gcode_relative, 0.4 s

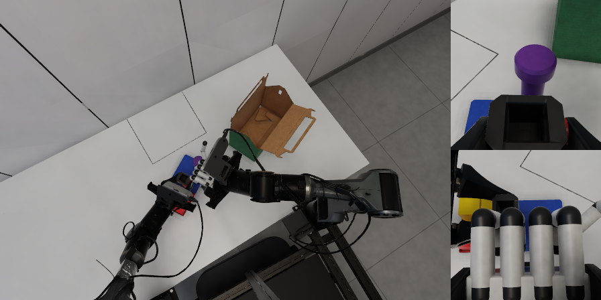R 250 -34 276, 52 33 -79, 54 -84 0, 68. L 309 44 155, 47 -75 -47, -84 -54 1, 45. Camera 79 19 1038, 27 -16 -95, -51 -86 0

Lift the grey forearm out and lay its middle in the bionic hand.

T1 G91 G1 X0.0 Y0.0 Z0.0 A0.0 B0.0 C0.0 S27.4
T2 G91 G1 X0.2 Y-0.2 Z15.2 A0.0 B0.0 C0.0 S0.3
